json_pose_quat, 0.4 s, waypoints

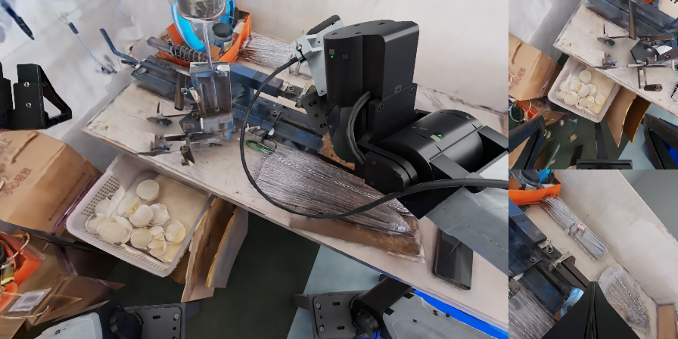R 353 -159 228, 88 -21 -42, 8 -82 56, 0. L 274 279 262, 47 1 -88, 4 -100 1, 98. Camera 57 5 508, 45 -6 -89, -6 -100 3
{"right": {"position": [0.353, -0.159, 0.228], "rotation": [0.234, 0.823, 0.185, 0.483], "gripper": 0.000}, "left": {"position": [0.274, 0.279, 0.262], "rotation": [0.001, 0.970, 0.019, 0.241], "gripper": 0.098}}

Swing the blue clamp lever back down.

{"right": {"position": [0.386, -0.123, 0.196], "rotation": [0.266, 0.816, 0.112, 0.501]}}
